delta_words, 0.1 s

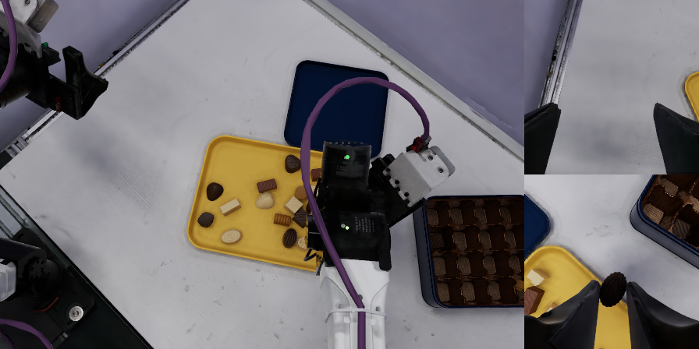R 181 654 144, 66 67 35, 51 -7 -86, 24. L -282 539 324, 44 51 73, 86 0 -52, 86. Camera 762, -2 96 28, 100 2 0

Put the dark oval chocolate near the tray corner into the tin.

R right 40 up 42 near 17 tipaway 4 ccw 5 tipright 1 close 11 L right 0 tipaway 0
